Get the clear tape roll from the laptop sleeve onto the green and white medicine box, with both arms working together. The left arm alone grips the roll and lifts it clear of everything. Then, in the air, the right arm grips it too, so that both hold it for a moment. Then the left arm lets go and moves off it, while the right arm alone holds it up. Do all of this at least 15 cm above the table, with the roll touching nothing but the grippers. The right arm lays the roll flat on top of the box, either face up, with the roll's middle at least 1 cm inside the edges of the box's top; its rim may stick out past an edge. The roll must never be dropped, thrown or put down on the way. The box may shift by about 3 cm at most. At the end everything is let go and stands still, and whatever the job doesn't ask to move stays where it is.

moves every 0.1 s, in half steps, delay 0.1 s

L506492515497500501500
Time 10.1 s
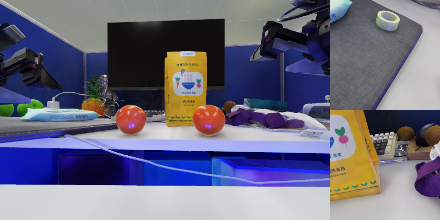C500 R560476334482505598596521516088 L437492333527529592594473481088

L511486529
L519466555491500508500
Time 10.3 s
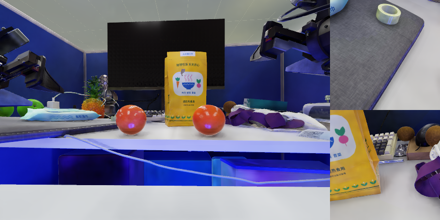C500 R560476334482505598596521516088 L438493334527533591595474481088

L524456572481500513500
L530458588471500518494
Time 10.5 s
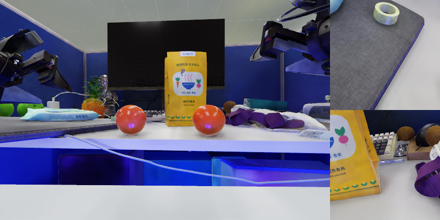C500 R560476334482505598596521516088 L439492338527537589595474482088

L531472591461502523494
L533488589456502525493
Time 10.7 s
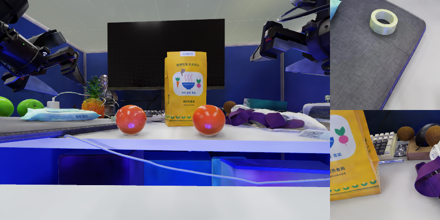C500 R560476334482505598596521516088 L442487346525546585596477484086

L532498587453502526500
L533510585451502526500
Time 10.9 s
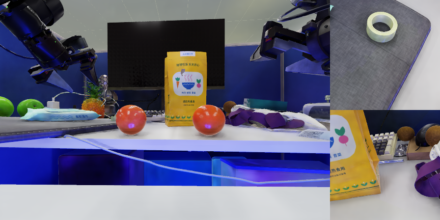C500 R560476334482505598596521516088 L447485359521563575598484486080

L531514584451502526500
L526524572454504525495
